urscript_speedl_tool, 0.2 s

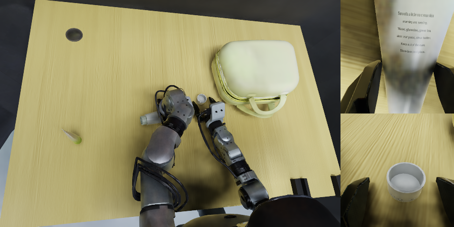R 263 697 266, -28 32 90, 96 0 30, 64. L 103 696 199, -7 100 -2, 31 0 -95, 48. Camera 715, 18 94 29, 98 -19 0

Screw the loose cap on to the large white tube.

speedl(in_tool([0.001, -0.001, 0.031, 0.00, 0.00, 0.00]), a=5) # right
rq_move(59) # right
speedl(in_tool([0.001, -0.001, -0.001, -0.01, 0.00, 0.00]), a=5) # left
rq_move(243) # left
